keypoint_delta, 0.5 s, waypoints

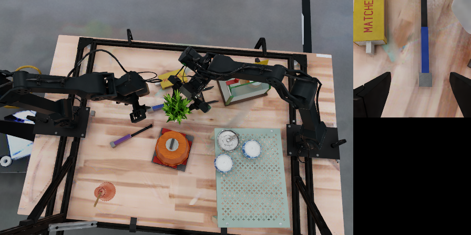R 6 877 259, -60 50 -62, 72 0 -70, 50. L -112 900 300, 51 85 13, 26 -1 -96, 60. Camera 1005, 1 97 25, 100 -1 0

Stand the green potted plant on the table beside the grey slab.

R505560513516495475504494498 L500500500501500496499500504
